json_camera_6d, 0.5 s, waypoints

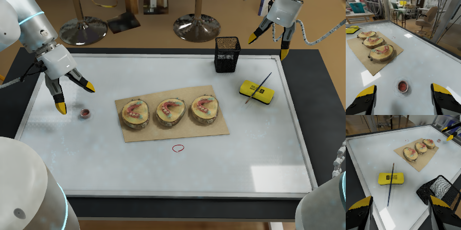R 308 -209 1107, -35 82 45, -82 -50 28, 101. L -291 -34 1041, 50 80 33, -63 60 -50, 100. Camera 838, 0 -64 -77
{"right": {"position": [0.308, -0.209, 1.107], "rotation": [-0.455, 0.265, -0.850, -0.818, -0.502, 0.281], "gripper": 0.101}, "left": {"position": [-0.291, -0.034, 1.041], "rotation": [0.594, -0.044, -0.803, -0.629, 0.597, -0.498], "gripper": 0.100}}

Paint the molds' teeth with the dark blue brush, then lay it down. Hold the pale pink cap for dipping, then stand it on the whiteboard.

{"right": {"position": [0.331, -0.160, 1.114], "rotation": [-0.369, 0.112, -0.923, -0.784, -0.571, 0.244], "gripper": 0.101}, "left": {"position": [-0.292, -0.033, 1.041], "rotation": [0.594, -0.044, -0.803, -0.630, 0.596, -0.499], "gripper": 0.101}}
